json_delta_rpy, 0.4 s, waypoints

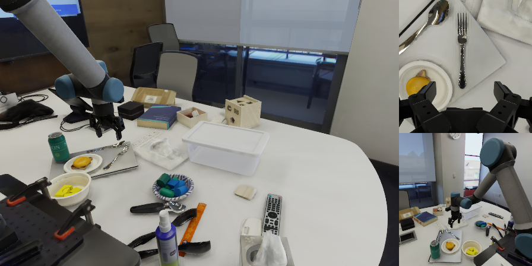R 547 183 145, 0 0 -100, 22 -98 0, 85. Camera -69 -619 641, 76 46 -46, 51 -86 -2

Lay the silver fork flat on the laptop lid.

{"arm": {"position": {"x": -10.2, "y": -9.3, "z": 60.8}, "rotation": {"roll": 0.0, "pitch": -0.1, "yaw": 0.0}}}
